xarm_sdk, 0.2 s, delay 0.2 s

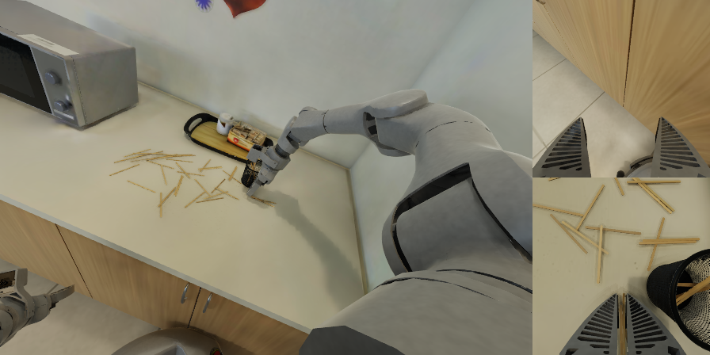R 557 -429 25, 13 15 -98, 73 -68 -1, 12. L 455 224 -176, 53 -2 -85, -2 -100 1, 119. Base. Head -33 45. Camera 60 -10 641, 57 -54 -62, -45 -84 32
right.set_servo_cartesian([556.7, -428.8, 25.2, -179.7, -11.7, 47.2])
right.set_gripper_position(85)
left.set_servo_cartesian([454.6, 224.2, -176.3, 179.0, -31.8, -0.6])
left.set_gripper_position(842)
base.move(0.0, 0.0, 0.0)
head.move(-33.4, 45.3)

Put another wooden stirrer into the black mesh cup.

right.set_servo_cartesian([556.9, -428.5, 22.0, -179.7, -11.7, 47.2])
right.set_gripper_position(84)
left.set_servo_cartesian([454.6, 224.2, -176.3, 179.1, -31.9, -0.6])
head.move(-33.4, 45.1)
